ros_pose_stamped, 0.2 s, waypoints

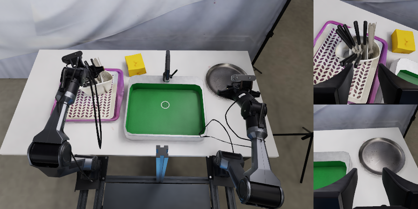R 285 -339 263, 79 -7 -61, -8 -100 1, 39. L 366 299 275, 63 10 -77, 29 -95 11, 40. Camera -170 3 974, 47 -1 -88, -2 -100 0
right_pose: {position: {x: 0.2849, y: -0.3395, z: 0.2631}, orientation: {x: 0.897, y: -0.034, z: 0.441, w: 0.022}}
right_gripper: {position: 0.0395}
left_pose: {position: {x: 0.3656, y: 0.2988, z: 0.2749}, orientation: {x: 0.927, y: 0.157, z: 0.340, w: 0.002}}
left_gripper: {position: 0.0404}

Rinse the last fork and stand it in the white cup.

finished: true
